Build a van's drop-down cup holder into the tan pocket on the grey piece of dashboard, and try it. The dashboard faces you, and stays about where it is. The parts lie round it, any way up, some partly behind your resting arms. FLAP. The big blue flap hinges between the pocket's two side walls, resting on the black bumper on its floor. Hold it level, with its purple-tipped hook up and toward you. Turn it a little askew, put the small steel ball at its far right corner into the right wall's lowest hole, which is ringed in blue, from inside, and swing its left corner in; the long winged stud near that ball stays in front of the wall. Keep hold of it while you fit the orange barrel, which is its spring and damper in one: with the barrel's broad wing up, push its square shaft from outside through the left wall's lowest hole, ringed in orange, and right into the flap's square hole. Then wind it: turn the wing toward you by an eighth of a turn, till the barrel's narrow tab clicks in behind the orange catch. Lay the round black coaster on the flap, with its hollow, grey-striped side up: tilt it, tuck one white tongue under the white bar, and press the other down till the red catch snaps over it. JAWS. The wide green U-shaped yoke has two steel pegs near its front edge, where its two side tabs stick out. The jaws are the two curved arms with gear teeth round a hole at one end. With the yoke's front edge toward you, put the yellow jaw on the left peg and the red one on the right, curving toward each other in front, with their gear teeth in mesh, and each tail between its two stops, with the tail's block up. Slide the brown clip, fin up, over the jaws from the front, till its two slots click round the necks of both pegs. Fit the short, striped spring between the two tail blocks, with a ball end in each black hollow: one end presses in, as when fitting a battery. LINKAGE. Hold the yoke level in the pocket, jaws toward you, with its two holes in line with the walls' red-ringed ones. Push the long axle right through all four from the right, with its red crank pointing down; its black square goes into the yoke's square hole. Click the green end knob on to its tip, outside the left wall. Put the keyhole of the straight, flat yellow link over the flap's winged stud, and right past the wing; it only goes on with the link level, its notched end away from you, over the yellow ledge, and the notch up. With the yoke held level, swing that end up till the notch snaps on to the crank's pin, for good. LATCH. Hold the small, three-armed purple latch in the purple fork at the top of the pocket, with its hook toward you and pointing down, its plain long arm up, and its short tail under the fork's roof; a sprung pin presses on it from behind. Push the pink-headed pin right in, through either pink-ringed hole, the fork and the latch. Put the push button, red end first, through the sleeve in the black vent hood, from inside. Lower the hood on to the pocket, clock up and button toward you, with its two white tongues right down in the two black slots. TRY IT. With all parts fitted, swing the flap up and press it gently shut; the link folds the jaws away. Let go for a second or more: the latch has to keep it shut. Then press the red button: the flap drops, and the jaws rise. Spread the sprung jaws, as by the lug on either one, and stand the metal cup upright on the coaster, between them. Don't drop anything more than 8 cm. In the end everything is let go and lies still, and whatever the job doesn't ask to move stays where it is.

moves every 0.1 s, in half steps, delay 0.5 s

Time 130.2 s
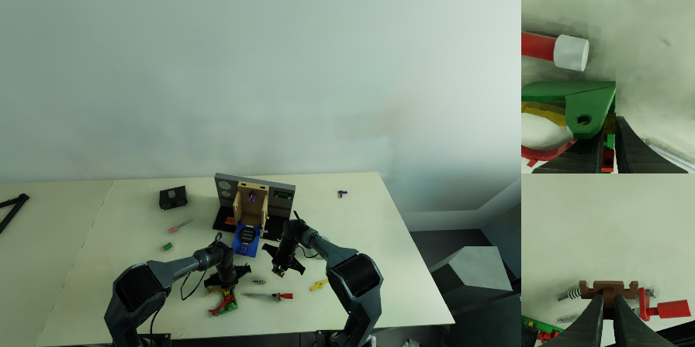C549 R517720321481594472583500445008 L473730311506599484595499532010

hold
hold
hold
hold
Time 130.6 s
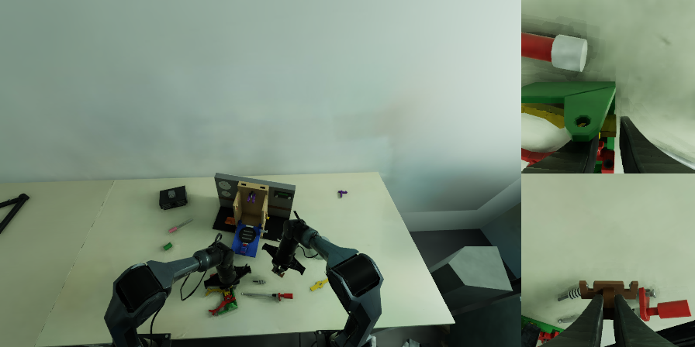C549 R517720321481594472583500445008 L473730311506599485595499531018

L500478504
L499458508
L493432509502502502500
L485416512507504505500
L469438509517508512500
L456466507528514517500
L452486507536520518500
L454492507540522518500
L463490514541524512500
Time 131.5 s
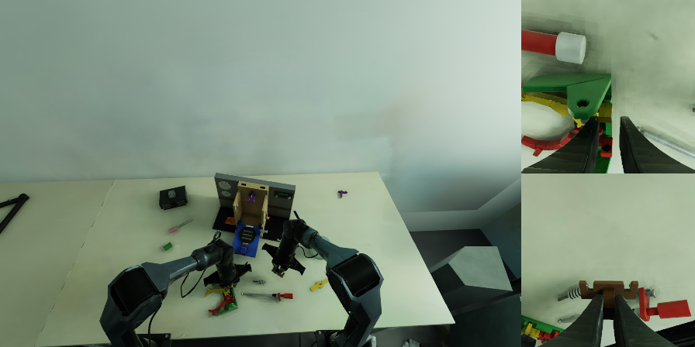C549 R517720321481594472583500445008 L473722312506599486596499529018

L469486515541524510500
L478482516541528506495
L483480514541530504495
L489478513538532500500
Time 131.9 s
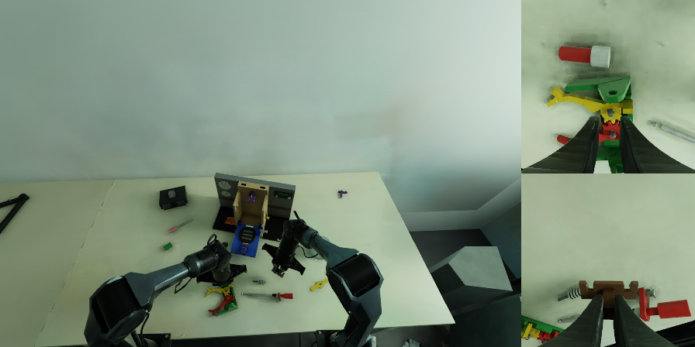C549 R517720321481594472583500445008 L467718312496600500598504520018

L495478513536532498500
L502482516534536497500
L504484518532538495500
L506490523527540493500
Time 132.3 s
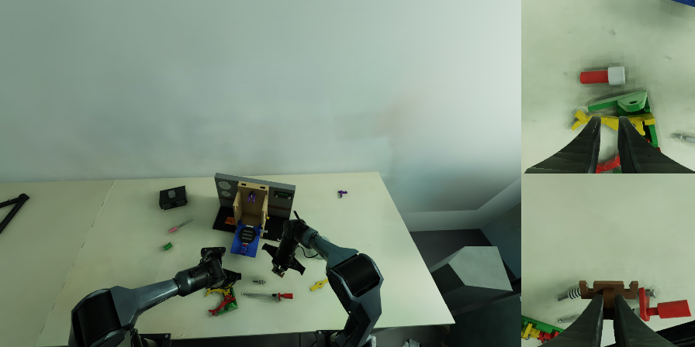C549 R517720321481594472583500445008 L462716314492596526600507502014

L507492529525540493500
L503498534521542494500
L498502538520542496500
L492510539516546498500
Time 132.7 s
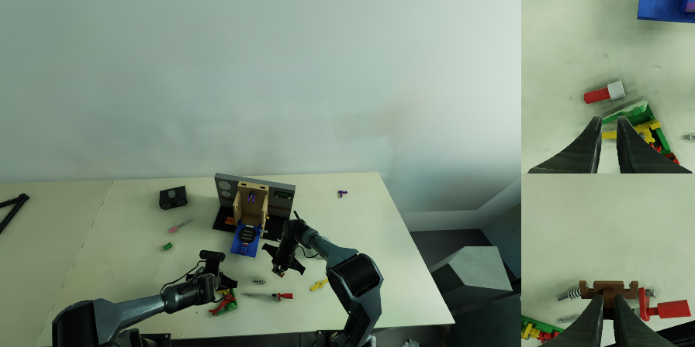C549 R517720321481594472583500445008 L461714315499591542599508486013

L490514539512548499500
L485518530510550499500
L482522520508550499500
L480528504504550498500
